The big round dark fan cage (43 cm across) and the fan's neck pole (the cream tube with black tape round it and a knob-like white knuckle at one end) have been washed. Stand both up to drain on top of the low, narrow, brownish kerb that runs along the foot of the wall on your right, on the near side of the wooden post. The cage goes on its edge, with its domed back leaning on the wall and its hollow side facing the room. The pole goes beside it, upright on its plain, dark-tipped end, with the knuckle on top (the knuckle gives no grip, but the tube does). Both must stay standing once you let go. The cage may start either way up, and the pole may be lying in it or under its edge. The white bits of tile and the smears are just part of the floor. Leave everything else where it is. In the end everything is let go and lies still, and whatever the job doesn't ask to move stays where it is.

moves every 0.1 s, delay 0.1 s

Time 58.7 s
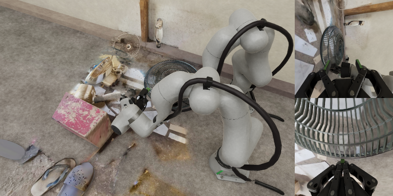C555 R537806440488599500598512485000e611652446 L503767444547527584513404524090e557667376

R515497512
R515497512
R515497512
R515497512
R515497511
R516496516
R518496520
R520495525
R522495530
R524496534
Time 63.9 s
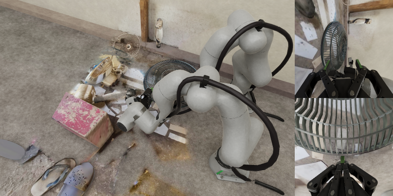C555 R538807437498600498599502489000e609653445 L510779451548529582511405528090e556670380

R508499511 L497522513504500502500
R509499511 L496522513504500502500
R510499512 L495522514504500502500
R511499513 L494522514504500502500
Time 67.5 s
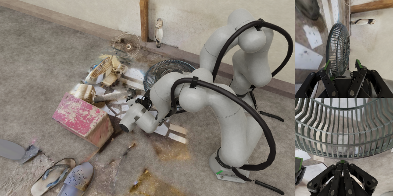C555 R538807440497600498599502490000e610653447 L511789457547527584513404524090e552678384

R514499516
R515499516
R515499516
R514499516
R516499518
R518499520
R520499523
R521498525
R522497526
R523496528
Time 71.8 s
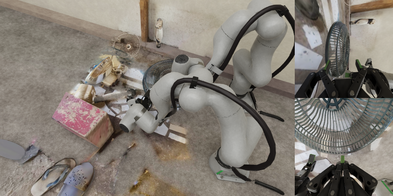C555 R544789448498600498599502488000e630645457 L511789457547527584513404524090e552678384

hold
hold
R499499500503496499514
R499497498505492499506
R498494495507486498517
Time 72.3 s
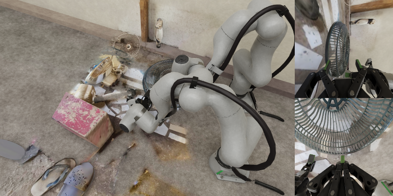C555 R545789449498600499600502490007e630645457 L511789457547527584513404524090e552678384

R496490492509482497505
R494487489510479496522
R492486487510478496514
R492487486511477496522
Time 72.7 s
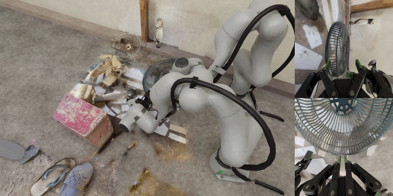C555 R545787449501600509600499508023e632644457 L511789457547527584513404524090e552678384

R492488485511476496512
R492490486511476495521
R492491487510475495511
R490493489510474495518
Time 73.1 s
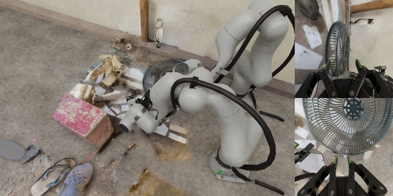C555 R545784447501598521596493528045e632644456 L511789457547527584513404524090e552678384

R489496490510474494509
R488499491511474494515
R487502491511474494507
R485507492511474493512
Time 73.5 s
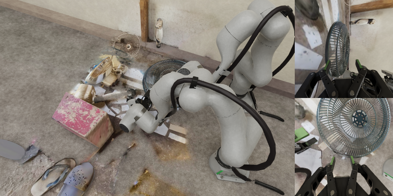C555 R543781447498595532587486548062e632644455 L511789457547527584513404524090e552678384

R484512493512474493505
R482516495512474492509
R481519495512474492500
R480520496512474492508
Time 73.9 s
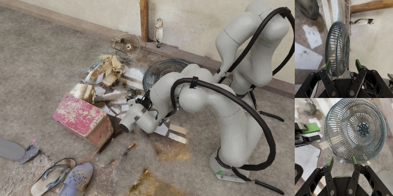C555 R541781448492590542573476564072e630645453 L511789457547527584513404524090e552678384

R480520496512474492505
R480520495512474492508
R480520494512474492500
R481520494512474492507
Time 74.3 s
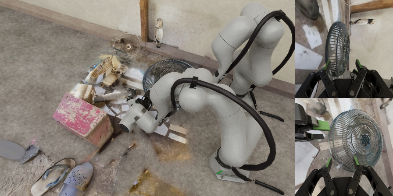C555 R537784450486585551555464575081e624646450 L511789457547527584513404524090e552678384

R481521493512474492500
R481522493512475492508
R481522493511475492500
R486527495508481493500
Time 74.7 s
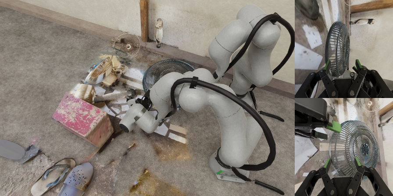C555 R533787452476578558535452580088e620648448 L511789457547527584513404524090e552678384

R491531498504487494500
R495531500502493495500
R496529503500496496500
R497524503499497497500
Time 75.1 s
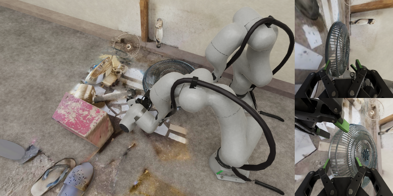C555 R532792454472576559524446580090e616650446 L511789457547527584513404524090e552678384

R498521502499498498500
R499518501
R501516501
R502516500498499498500
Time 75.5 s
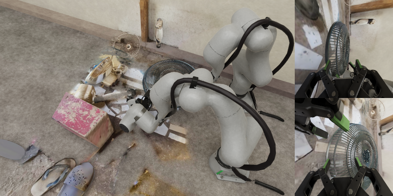C555 R532794457472575560523445580090e614651445 L511789457547527584513404524090e552678384

R504516501498499498500
R505515503498499497500
R507515504498499497500
R507514505498499497500
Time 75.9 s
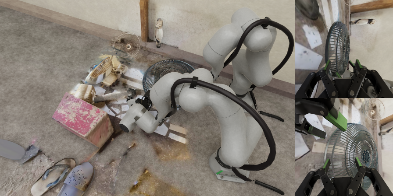C555 R532795459472575560523445580090e614651446 L511789457547527584513404524090e552678384

R508513506498499498500
R509513508
R511513511499500497500
R512512513499500496500
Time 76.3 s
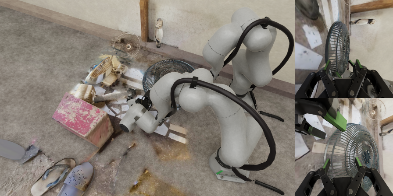C555 R531795459470576558523446581090e614651446 L511789457547527584513404524090e552678384

R514512516500500496500
R514512517500500496500
R514512517501501496500
R515511517501502496500
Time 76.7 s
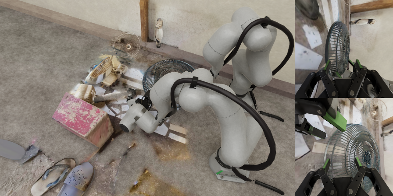C555 R531795460469576557522448582090e614651447 L511789457547527584513404524090e552678384

R515511516501502496500
R515511516502502496500
R515511516502502495500
R514511516502501495500
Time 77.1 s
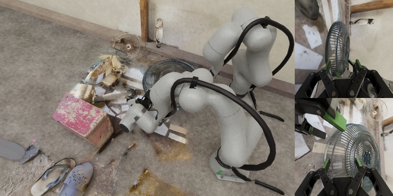C555 R531795460469576557522448582090e614651447 L511789457547527584513404524090e552678384

R514511516502501495500
R514511516502501495500
R513508508504500496500
R511506500506498497500
R509504491509496499500
R507503483512494500500
R504505476513492502500
R501509470513491503500
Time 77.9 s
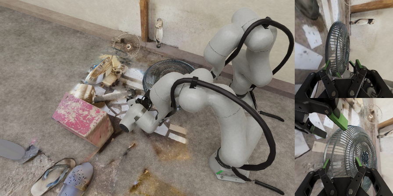C555 R532794458466571561520442579090e614651445 L511789457547527584513404524090e552678384

R500513470511491502500
R499516473510492501500
R497518481507495500500
R496518488504497499500
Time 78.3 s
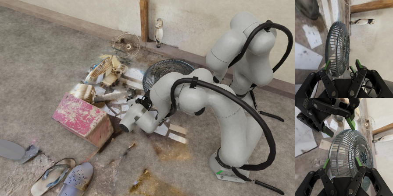C555 R533793452458563566517435574090e614652441 L511789457547527584513404524090e552678384

R496518492502498499500
R497517495
R499516496
R499515497
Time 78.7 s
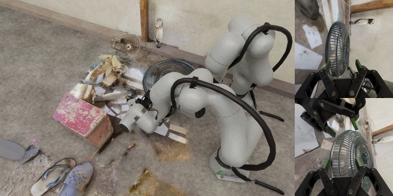C555 R532795451457561566517433573090e612653439 L511789457547527584513404524090e552678384

R500514499
R500513501
R501513502
R503514503
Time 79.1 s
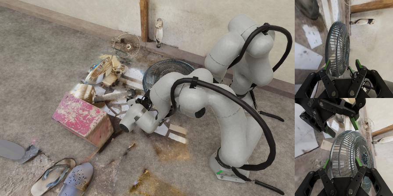C555 R532795452456561566517433572090e612653439 L511789457547527584513404524090e552678384

R505514504
R507514505500500497500
R508514505500500497500
R508514505500499497500
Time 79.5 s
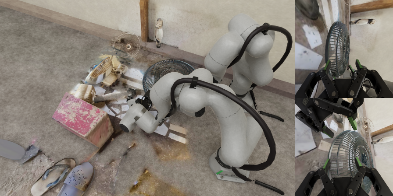C555 R532795454456560567517433572090e612653439 L511789457547527584513404524090e552678384

R508514506500499497500
R509513506499499497500
R509513507499500497500
R510512507499500496500
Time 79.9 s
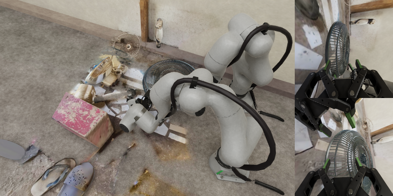C555 R532795456456560567517432572090e612653439 L511789457547527584513404524090e552678384

R510512508499500496500
R512512511499500496500
R513512514499500496500
R514511517500501496500
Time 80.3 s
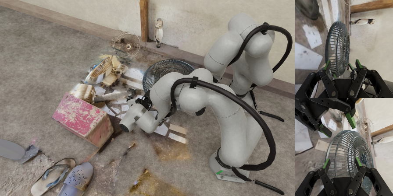C555 R532795456455560566517433572090e612653440 L511789457547527584513404524090e552678384

R515511517500501495500
R516511517501502495500
R516511517501502495500
R516511517501502495500
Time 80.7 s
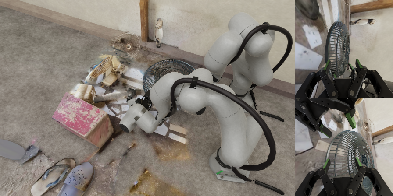C555 R531796456454560565517434573090e612653440 L511789457547527584513404524090e552678384

R516511517501502495500
R516511517501502495500
R516511517501502495500
R516511517501502495500
R516511517501502495500
R518512520501502495500
R520513523501502495500
R520514523501502495500
R522514526502503495500
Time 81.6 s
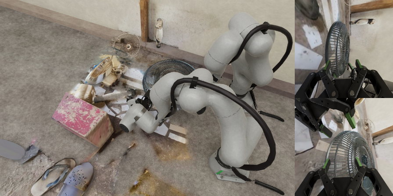C555 R531796456453560564516434574090e612653440 L511789457547527584513404524090e552678384

R523515528502503494500
R524515529502504494500
R526516532502504493500
R528517534503504493500
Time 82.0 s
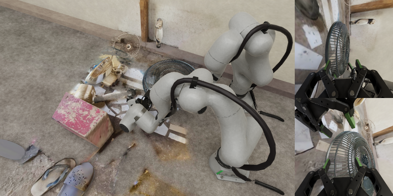C555 R531796456452561563516435574091e612653441 L511789457547527584513404524090e552678384

R528517534503504493500
R528517534503504493500
R528517534504505492500
R528517534504505492500
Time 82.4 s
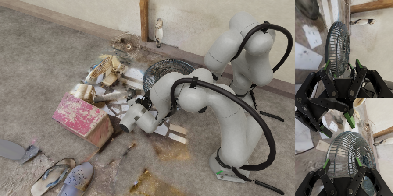C555 R531796457450561562516436575091e612652441 L511789457547527584513404524090e552678384

R528517534504505492500
R528517534504505492500
R528517534504505492500
R528517534504505492500
R528517534504505492500
R529516538504505492500
R530515542504505492500
R531513545504505492500
R531512549504506492500
R532509551505506492500
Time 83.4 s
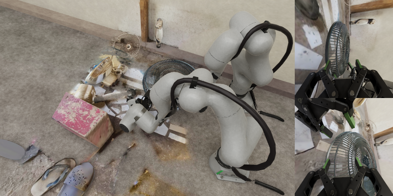C555 R531796457450561561515437576091e613652442 L511789457547527584513404524090e552678384

R533507553506507492500
R533505554506507492500
R533502555507507492500
R533501555507507492500
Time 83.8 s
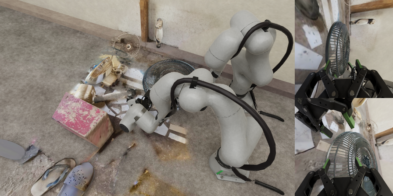C555 R531796457449563559515439578091e613652443 L511789457547527584513404524090e552678384

R533499555508508492500
R533501555508507492500
R533504555509507491500
R500500500500500500500
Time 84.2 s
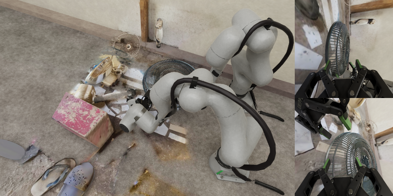C555 R531793458449562559516439578091e615651444 L511789457547527584513404524090e552678384

R500500500500500500500
hold
hold
R502503499
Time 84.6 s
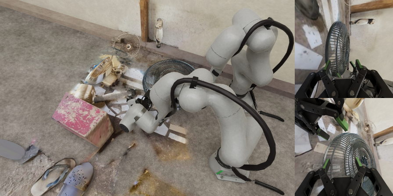C555 R531793459448561560518439577090e615650444 L511789457547527584513404524090e552678384

R502503498
R502503498
R502502497498504499493 L499500502
R503502495495508500493 L497500503
R503500493491515501480 L495500505500499500500
R505500493488520500486 L492500507
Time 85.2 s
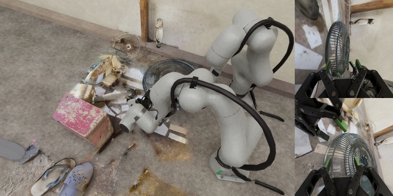C555 R530792458449562560521441578083e616650444 L511789457547527584513404524090e552678384

R504500489486523501474 L490500509500498500500
R504500490486524501486 L487500512
R504500487485524501475 L485500514500497500500
R503501485484524501487 L484501515500496500500
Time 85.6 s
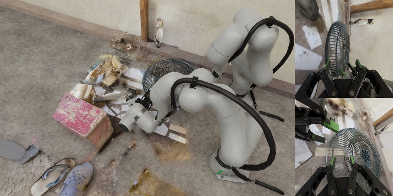C555 R531790458461567562540452578056e617650445 L510789457547527584513404523090e552678384

R503501484484524501475 L483502516500496499500
R503501483483524501487 L483503516499496499500
R502501482483524502475 L483503517499496499500
R502501482483524502487 L482504517499495498500
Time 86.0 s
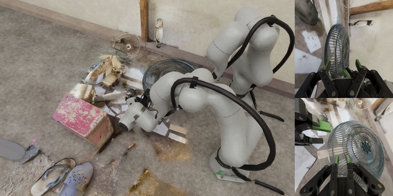C555 R532789456473575560560464571031e618649446 L508788459546527585514404523090e552678384

R502501481484524502476 L484505515499496498500
R502502481484524502488 L487505512499497498500
R500504479483524502482 L488506510499497498500
R499506479483524502493 L489506510499497497500
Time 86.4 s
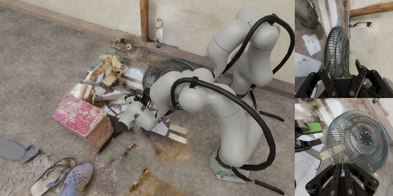C555 R533788453484583554577476559007e619648448 L507787461544527585514404523090e552678385

R497510478483524503493 L489506510499497497500
R496512478484524503500 L489506510499497497500
R495515477484524503500 L489506510500498498500
R494517477484524502500 L489506510500498498500
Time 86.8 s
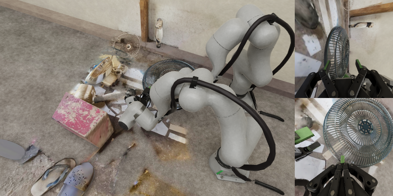C555 R533788450493590544590487541000e619648449 L507787461544527585514404524090e552678385

R492519477484524502500 L489506510500498498500
R491521477484524502500 L490506509500498498500
R490523477484525502500 L490507509499498498500
R489523477484525502500 L490507509499498498500
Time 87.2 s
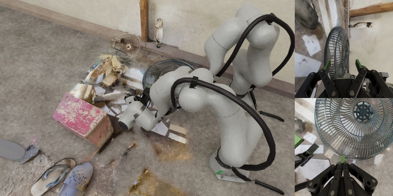C555 R533790447498595531598495519000e618649449 L507787461544527585514404524090e552678385

R489523477484524502500 L490507509499498498500
R488523478484524503500 L490507509499498498500
R488522478485524503500 L490507509499498498500
R489522478485525503500 L491506508500498498500
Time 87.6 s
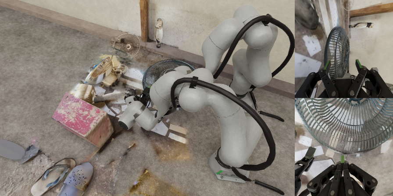C555 R531794443501599516600500495000e615650449 L506788462544528585514404524090e552678385

R491524481487520502500 L493505506
R493524483490515501500 L495503503
R494524486493511501500 L497501501
R495522487494508501500 L497499500
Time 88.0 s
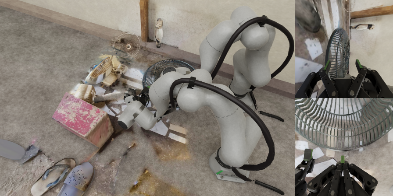C555 R530798440500600506597501477000e612651449 L505789463544527586512404525090e551680386

R496521488495506500500 L498498500
R497520490496504500500 L498498500
R497520491497503500500 L498498499
R496519491497502500500 L498498499
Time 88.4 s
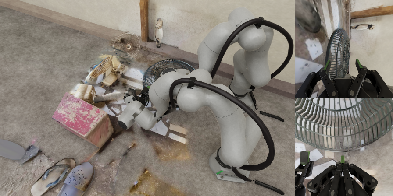C555 R530801440500600504596501473000e610652449 L505790463544528586512404525090e551680386

R497517491497502500500 L498498499
R496515490497502500500 L498498499
R496512491497501500500 L498498500
R496511491497501500500
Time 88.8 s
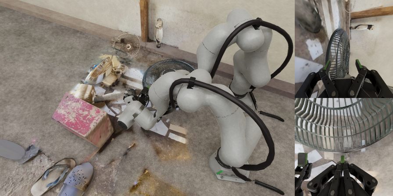C555 R530803440500600504596501472000e608653448 L504789463543527586512404525090e551680386

R496511491497501500500
R496511491497501500500
R496511491497501500500
R496511491497501500500
R496511491497501500500
R497510493
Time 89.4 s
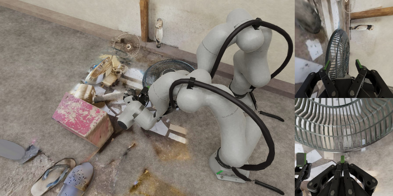C555 R530803439500600503596501471000e608653448 L504789463543527586512404524090e550680385

R496507496
R496503498
R495500499
R496499499
